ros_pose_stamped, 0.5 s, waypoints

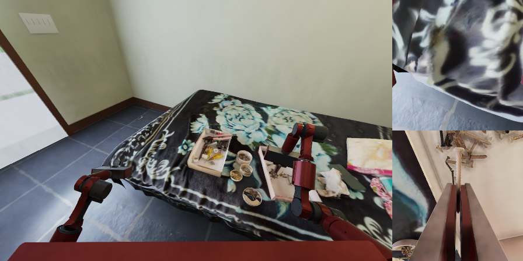R 547 -452 85, -1 -4 -100, -46 -89 4, 2. L 576 421 71, 74 1 -67, -1 -100 -3, 92. Base. Camera 88 2 720, 79 0 -61, 0 -100 0
right_pose: {position: {x: 0.5471, y: -0.4516, z: 0.0851}, orientation: {x: 0.971, y: -0.236, z: 0.000, w: 0.019}}
right_gripper: {position: 0.0024}
left_pose: {position: {x: 0.5763, y: 0.4207, z: 0.0709}, orientation: {x: -0.913, y: 0.014, z: -0.407, w: 0.013}}
left_gripper: {position: 0.0915}
base: {forward: 0.0000, left: 0.0000, turn_left: 0.000}

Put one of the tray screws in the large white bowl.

right_pose: {position: {x: 0.6559, y: -0.3491, z: 0.0801}, orientation: {x: 0.984, y: -0.169, z: 0.054, w: -0.009}}
right_gripper: {position: 0.0000}
left_pose: {position: {x: 0.5760, y: 0.4208, z: 0.0706}, orientation: {x: -0.913, y: 0.014, z: -0.407, w: 0.013}}
base: {forward: -0.0001, left: 0.0000, turn_left: 0.000}
